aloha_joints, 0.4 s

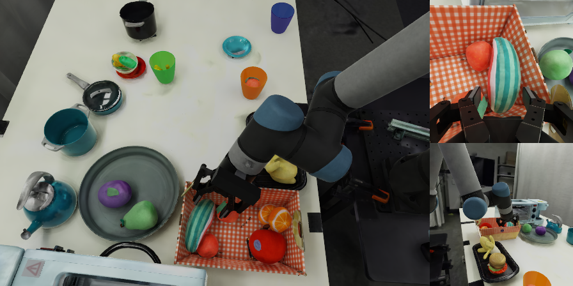R joints -199 -69 138 -176 -60 -88, 514 94 82, 41 39 -83, 90 -33 29, 59. Camera 499 274 750, 2 -46 -89, -100 -7 1
[-3.474, -1.207, 2.402, -3.069, -1.052, -1.544, 0.69]

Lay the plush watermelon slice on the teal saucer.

[-3.461, -1.174, 2.388, -3.100, -1.057, -1.531, 0.69]
